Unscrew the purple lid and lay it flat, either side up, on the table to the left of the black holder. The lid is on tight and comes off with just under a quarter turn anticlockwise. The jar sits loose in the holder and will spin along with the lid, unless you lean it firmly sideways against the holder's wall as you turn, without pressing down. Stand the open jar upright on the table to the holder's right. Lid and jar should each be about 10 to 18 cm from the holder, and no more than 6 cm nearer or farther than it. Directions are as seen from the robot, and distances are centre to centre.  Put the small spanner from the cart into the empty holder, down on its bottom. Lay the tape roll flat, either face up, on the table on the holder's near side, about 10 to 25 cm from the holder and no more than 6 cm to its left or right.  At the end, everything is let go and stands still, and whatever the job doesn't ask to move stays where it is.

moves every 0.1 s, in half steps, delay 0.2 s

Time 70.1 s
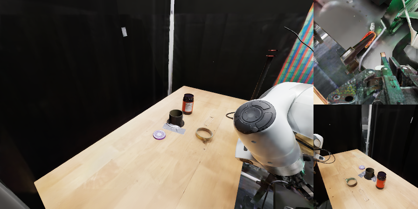C529 R602600306566575506510499400009e627456330

hold
R498504499
R496504499
R496504499
R496504499
R496504499
R496504499
R496504499
R496504499
R496504499
R496504499
R498502499
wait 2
R487498515
R476492531
R449482566502504507492
R427472597502508513492
R409462630504512520492
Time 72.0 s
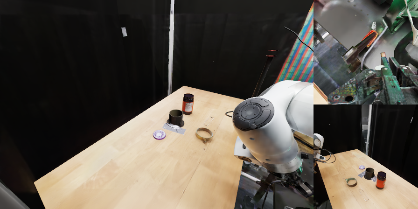C529 R599600308564576505508499400009e628455331

R399454650505514526492
R395452659506516529492
R393454658507516531492
R393460656507514531492
R392466652507514531492
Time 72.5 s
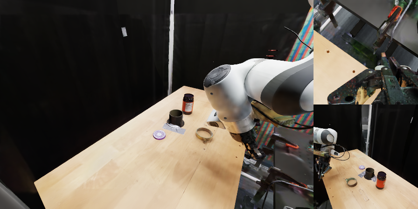C529 R580594333552586498495500400008e632455335

R393472650508514529492
R391478649508514529492
R387488648506516529492
R383496647504516528492
R381504648502516528492
